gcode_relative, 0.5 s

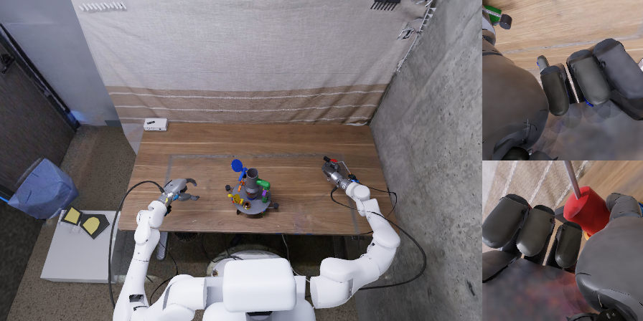R 693 -457 93, 91 -37 -18, -38 -93 0, 37, tips -51 -141 233, -50 -187 233, -22 -142 136, 2 -144 130, 17 -149 127. L 479 273 209, 7 -45 -89, 96 26 -5, 57, tips -79 136 216, -78 203 217, -40 150 120, -16 154 117, 1 158 112. Camera -108 40 1402, 54 1 -84, -1 -100 -2

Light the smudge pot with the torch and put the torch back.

T1 G91 G1 X0.2 Y0.2 Z-1.1 A0.0 B-0.2 C7.4 S64.9
T1 M100 (thumb) -5.7 12.7 1.8
T1 M100 (index) -6.2 -13.7 1.6
T2 G91 G1 X0.0 Y0.0 Z0.0 A0.0 B0.0 C0.0 S59.7
